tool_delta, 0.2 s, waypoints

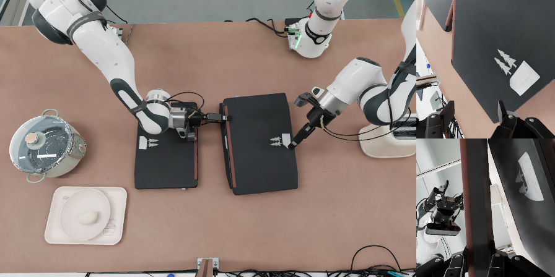R 68 933 422, 100 1 -3, 0 96 30, 28. L 300 877 289, -47 74 -48, 55 67 50, 65. Camera 1052, -2 94 34, 100 2 0

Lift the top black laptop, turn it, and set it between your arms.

R501497502499499499472 L474523499513512513499
